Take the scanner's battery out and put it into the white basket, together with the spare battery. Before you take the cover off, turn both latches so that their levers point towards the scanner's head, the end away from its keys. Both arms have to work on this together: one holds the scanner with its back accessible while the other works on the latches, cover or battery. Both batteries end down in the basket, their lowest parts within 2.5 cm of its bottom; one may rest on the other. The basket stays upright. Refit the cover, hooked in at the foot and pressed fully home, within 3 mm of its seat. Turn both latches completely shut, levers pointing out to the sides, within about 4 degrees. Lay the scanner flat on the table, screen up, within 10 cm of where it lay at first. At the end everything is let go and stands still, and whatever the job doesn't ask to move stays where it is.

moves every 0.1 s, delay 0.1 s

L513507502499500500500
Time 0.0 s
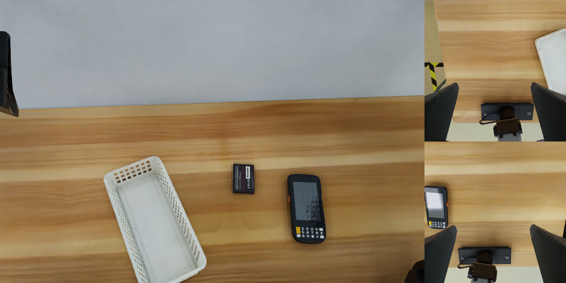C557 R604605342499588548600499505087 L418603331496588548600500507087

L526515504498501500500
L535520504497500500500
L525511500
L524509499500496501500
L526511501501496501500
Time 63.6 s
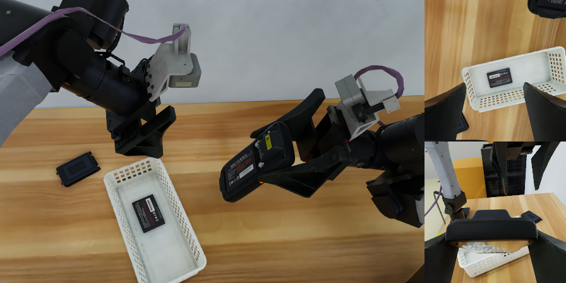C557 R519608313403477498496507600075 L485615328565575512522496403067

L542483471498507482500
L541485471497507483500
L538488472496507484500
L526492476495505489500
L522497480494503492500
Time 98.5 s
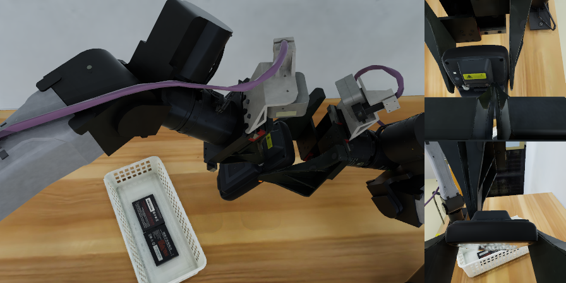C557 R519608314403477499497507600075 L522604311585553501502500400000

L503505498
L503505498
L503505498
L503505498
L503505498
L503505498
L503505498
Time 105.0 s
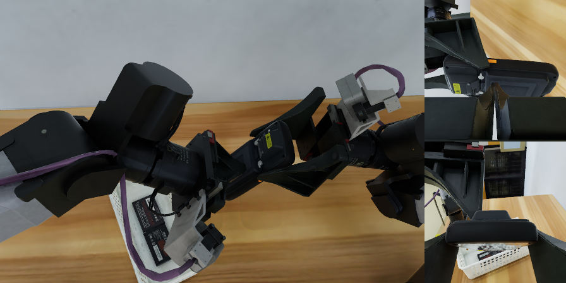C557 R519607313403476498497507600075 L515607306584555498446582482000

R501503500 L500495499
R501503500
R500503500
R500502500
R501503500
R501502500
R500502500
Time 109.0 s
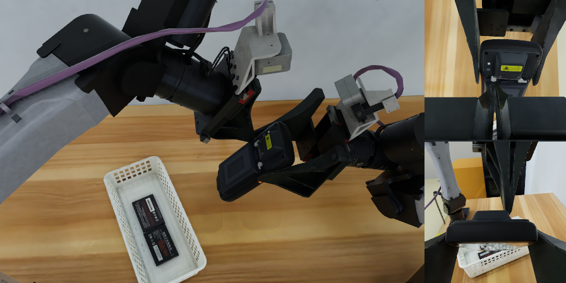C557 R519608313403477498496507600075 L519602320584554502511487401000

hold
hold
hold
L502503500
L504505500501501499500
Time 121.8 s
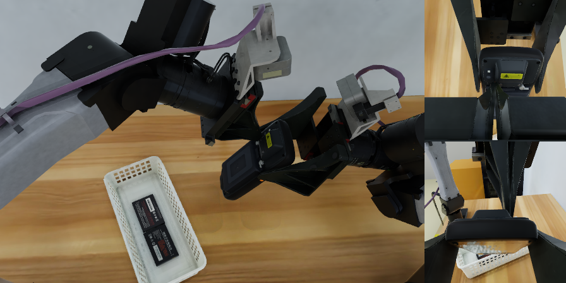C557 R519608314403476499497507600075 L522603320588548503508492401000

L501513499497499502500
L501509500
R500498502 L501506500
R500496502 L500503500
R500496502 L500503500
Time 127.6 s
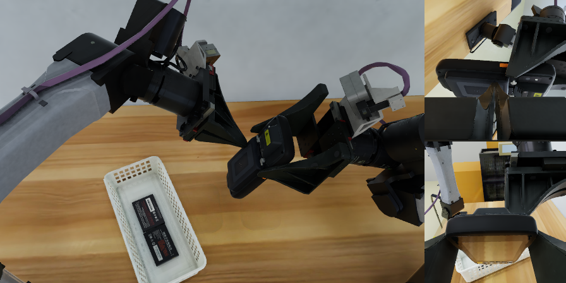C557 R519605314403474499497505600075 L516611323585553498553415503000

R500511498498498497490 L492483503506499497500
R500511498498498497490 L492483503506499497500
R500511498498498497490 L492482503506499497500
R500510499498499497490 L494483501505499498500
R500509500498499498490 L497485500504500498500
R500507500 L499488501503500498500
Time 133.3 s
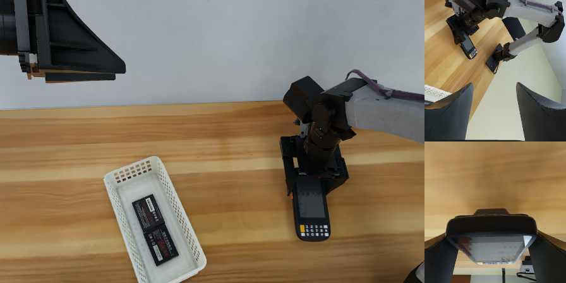C557 R555671328500600496600500500075 L474572324590531530543425450051

R499509503498503498490
R499508501497502499490
R499508499497501499490
R498507499
R498507498
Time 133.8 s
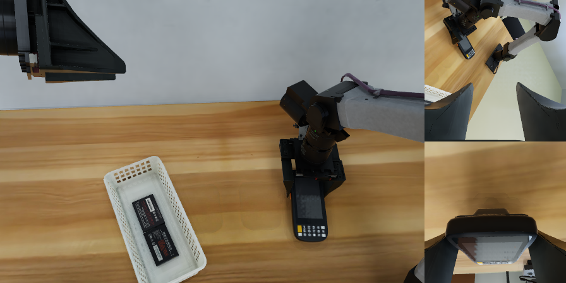C557 R555675329503600495600497497075 L474572324590531530543425450051

R499508496
R500509494
R501510492497500500490
R502508491496500499490
R502506491496500499490
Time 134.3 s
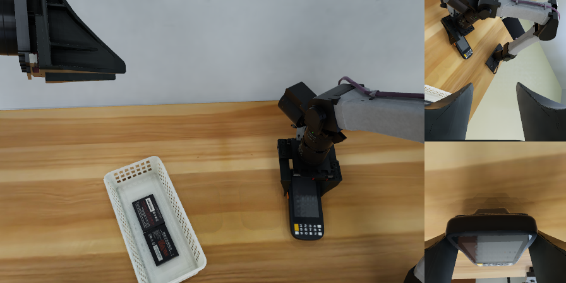C557 R555678330502600497600498496075 L474572324590531530543425450051

R502504492496500499490
R502504492496500499490
R502504492496500499490
R501504492496500499490
R501504492496500499490
R500502494
R500501496
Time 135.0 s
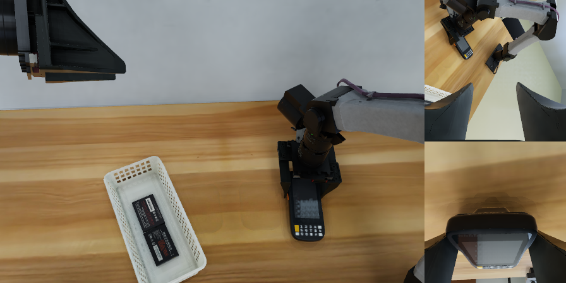C557 R555679329502600495600497496075 L474572324590531530543425450051

R500500497
R500500497
R500499498
hold
hold
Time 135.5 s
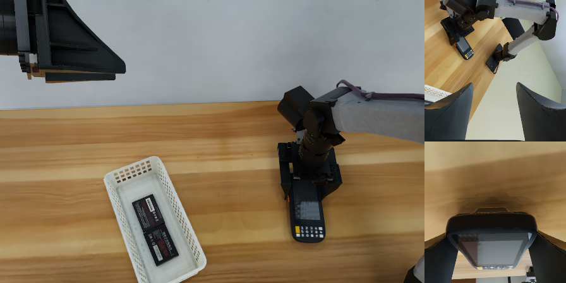C557 R555679329503600494600497496075 L474572324590531530543425450051

hold
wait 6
R499499501501500501514
R499499501501500501513
R499499501501500501511
hold
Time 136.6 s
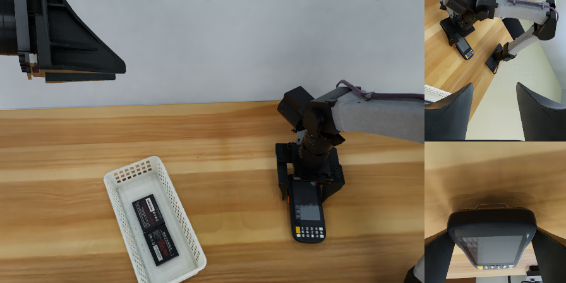C557 R555679328503600493600497496086 L474572324590531530543425450051

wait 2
R500492501
R500485500
R500477501
R497473505503500501500
R495463510511500502500
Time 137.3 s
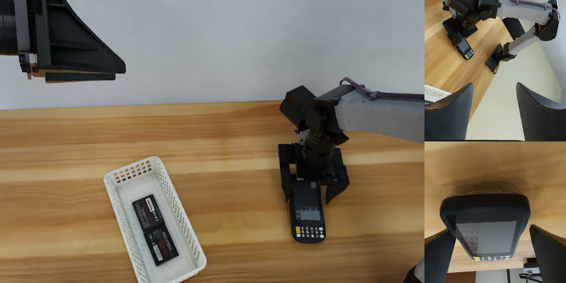C557 R556676326504599491600495496086 L474572324590531530543425450051

R495456511518500501500
R495450511523500501500
R497451510525500499500
R500469509518502497500
R502485508510503496500
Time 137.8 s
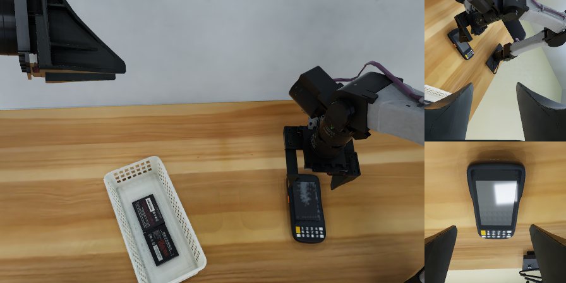C557 R554659328500599513600501498086 L474573324590531531543425450051

R503496507504503496500
R501498506503502497500
R500498505503501498500
R500498505502501498500
R499498504
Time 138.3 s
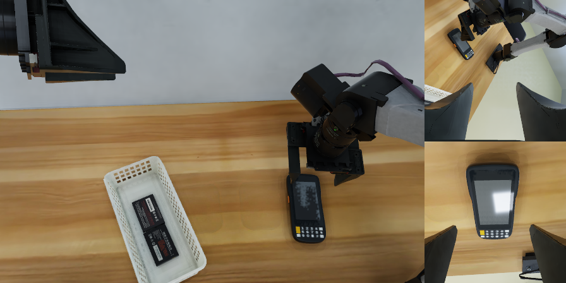C557 R555657328503598518600498496086 L474573324590531531543425450051

R498498504
R499500503
hold
hold
hold
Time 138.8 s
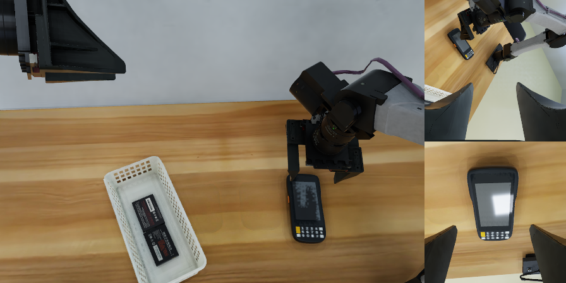C557 R555657329504598519600497495086 L474573324590531531543425450051

hold
hold
hold
hold
hold
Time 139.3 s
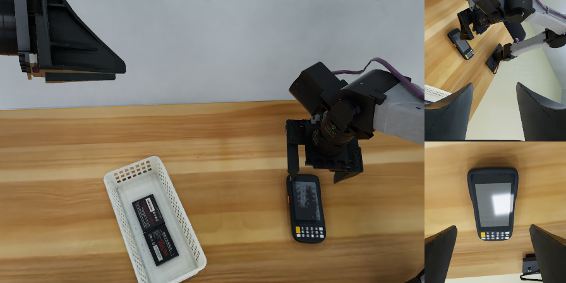C557 R555657329504598519600497495086 L474573324590531531543425450051

hold
hold
hold
hold
hold
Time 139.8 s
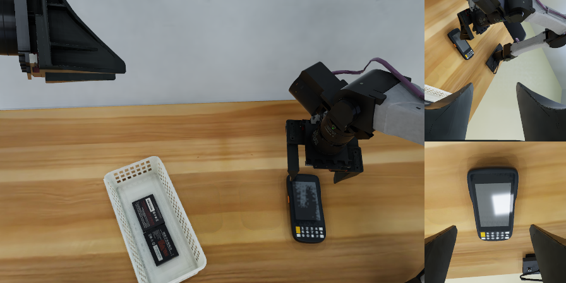C557 R555657329504598519600497495086 L474573324590531531543425450051

hold
hold
hold
hold
hold
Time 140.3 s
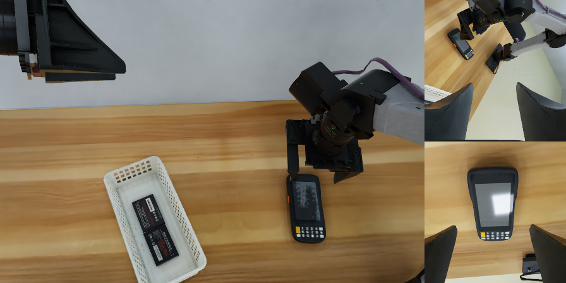C557 R555657329504598519600497495086 L474573324590531531543425450051

done
